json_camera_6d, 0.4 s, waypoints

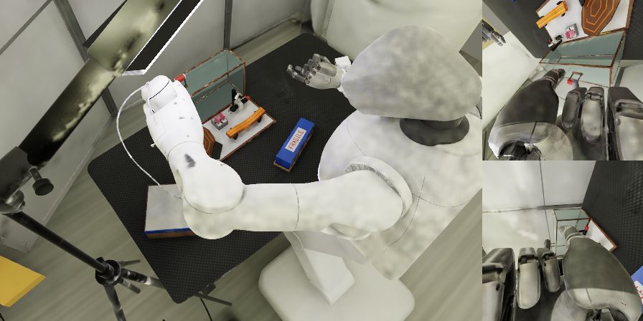R 186 -326 1140, -69 -55 46, 61 -10 79, 34, tips -42 -76 200, -38 -116 199, -18 -77 99, 1 -78 93, 19 -85 82. L -190 -201 1018, 33 13 94, -86 -36 35, 28, tips -47 79 196, -45 115 197, -21 74 101, -1 77 95, 18 83 84. Camera 1043, 0 -52 -86
{"right": {"position": [0.186, -0.326, 1.140], "rotation": [0.388, -0.827, -0.408, 0.608, -0.103, 0.787], "gripper": 0.034, "thumb": [-0.042, -0.076, 0.200], "index": [-0.038, -0.116, 0.199], "middle": [-0.018, -0.077, 0.099], "ring": [0.001, -0.078, 0.093], "little": [0.019, -0.085, 0.082]}, "left": {"position": [-0.190, -0.201, 1.018], "rotation": [-0.382, 0.924, 0.007, -0.864, -0.360, 0.353], "gripper": 0.028, "thumb": [-0.047, 0.079, 0.196], "index": [-0.045, 0.115, 0.197], "middle": [-0.021, 0.074, 0.101], "ring": [-0.001, 0.077, 0.095], "little": [0.018, 0.083, 0.084]}}

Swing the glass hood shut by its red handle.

{"right": {"position": [0.186, -0.326, 1.140], "rotation": [0.387, -0.827, -0.409, 0.608, -0.105, 0.787], "gripper": 0.036, "thumb": [-0.042, -0.076, 0.199], "index": [-0.038, -0.115, 0.199], "middle": [-0.018, -0.077, 0.099], "ring": [0.001, -0.078, 0.093], "little": [0.019, -0.085, 0.082]}, "left": {"position": [-0.197, -0.278, 1.049], "rotation": [-0.707, 0.707, -0.005, -0.701, -0.700, 0.136], "gripper": 0.030, "thumb": [-0.046, 0.080, 0.196], "index": [-0.045, 0.115, 0.197], "middle": [-0.021, 0.074, 0.101], "ring": [-0.001, 0.077, 0.095], "little": [0.018, 0.083, 0.084]}}
